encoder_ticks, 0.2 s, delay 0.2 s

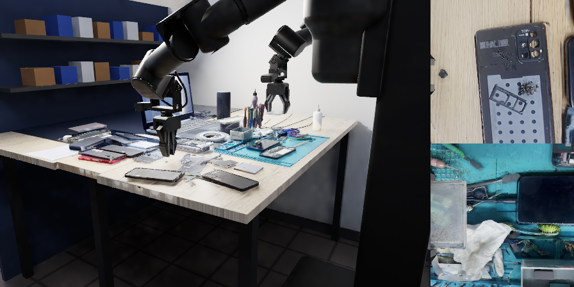R joints -62 -65 99 -138 -16 73 38, 268 -247 121, -1 0 -100, 100 -1 -1, 63. L joints -52 38 -69 -61 115 62 47, 445 269 41, 0 0 -100, 0 -100 0, 19. Camera -266 1089 352, 52 -82 -26, -84 -54 0
1338,1306,3177,474,1868,2881,2480,63,1459,2478,1260,1358,3354,2750,2579,19

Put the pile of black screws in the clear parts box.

1337,1306,3179,474,1870,2879,2480,59,1448,2459,1251,1394,3328,2755,2547,18
